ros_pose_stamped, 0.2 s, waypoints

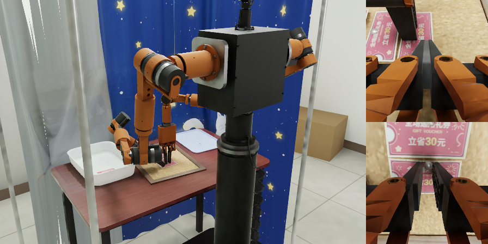R 442 11 23, 0 0 -100, -18 -98 0, 12. L 426 57 25, -14 -71 -69, -98 19 0, 0. Camera -815 964 804, 72 -60 -34, -64 -77 0
right_pose: {position: {x: 0.4415, y: 0.0111, z: 0.0225}, orientation: {x: 0.996, y: -0.093, z: 0.002, w: 0.001}}
right_gripper: {position: 0.0118}
left_pose: {position: {x: 0.4257, y: 0.0566, z: 0.0254}, orientation: {x: 0.583, y: -0.710, z: 0.251, w: 0.305}}
left_gripper: {position: 0.0000}

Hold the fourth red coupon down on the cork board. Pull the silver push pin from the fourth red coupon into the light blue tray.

right_pose: {position: {x: 0.4414, y: 0.0118, z: 0.0224}, orientation: {x: 0.996, y: -0.093, z: 0.002, w: 0.002}}
right_gripper: {position: 0.0029}
left_pose: {position: {x: 0.4249, y: 0.0580, z: 0.0234}, orientation: {x: 0.582, y: -0.712, z: 0.253, w: 0.301}}
